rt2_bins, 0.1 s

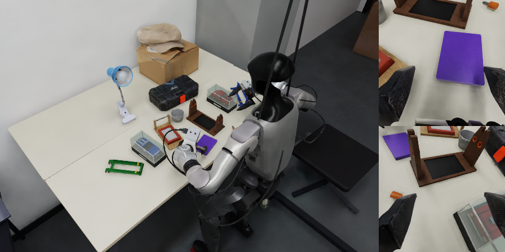R 259 -158 96, 40 77 -50, 92 -35 18, 82. L 231 127 44, 29 -79 -54, -94 -34 0, 82. Camera -321 718 961, 50 -50 -71, -70 -71 0

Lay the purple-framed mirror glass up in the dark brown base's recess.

0 128 128 128 128 128 128 0 126 128 128 128 128 123 0
